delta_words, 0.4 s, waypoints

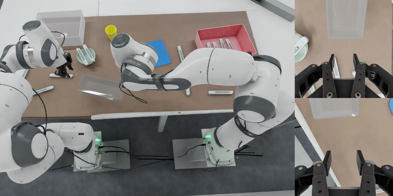R -99 849 421, 1 100 0, 32 0 95, 46. L -453 865 501, 0 100 -4, -22 -3 -98, 45. Camera 1026, -2 93 37, 100 2 0

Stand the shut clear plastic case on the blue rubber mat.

R left 35 down 49 near 8 ccw 5 close 1 L right 1 down 35 near 8 tipaway 2 cw 1 close 1
